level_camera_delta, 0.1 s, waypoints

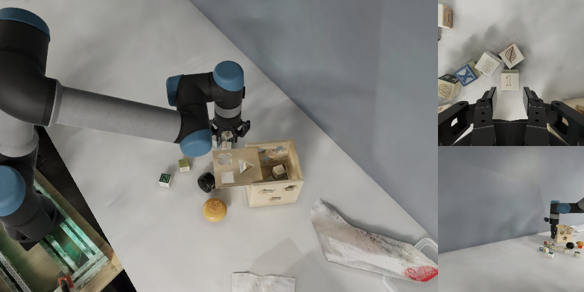R 25 1007 664, 0 100 1, 100 0 -7, 35. Camera 1089, 0 85 53, 100 0 0

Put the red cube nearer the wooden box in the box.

R500507499500500500499
